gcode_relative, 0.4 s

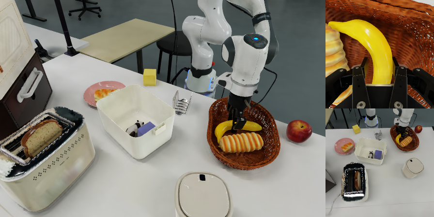R 360 325 23, 0 1 -100, -79 -61 -1, 48. Camera 1011 460 626, -62 -44 -65, -58 81 0

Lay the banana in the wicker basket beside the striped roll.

G91 G1 X-0.3 Y-0.1 Z-0.3 A0.0 B0.0 C0.0 S48.1
